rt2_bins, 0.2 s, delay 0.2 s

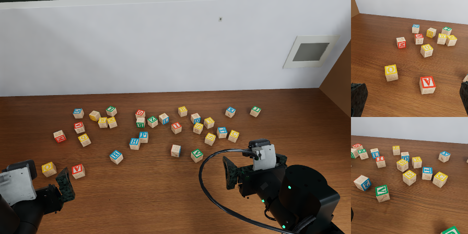R 260 -194 153, 95 16 -28, 17 -99 0, 100. L 241 317 130, 92 22 -31, 24 -97 3, 101. Camera -6 4 569, 71 -5 -70, -6 -100 1

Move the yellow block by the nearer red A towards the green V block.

0 164 136 121 139 152 100 31 149 137 137 140 139 91 2
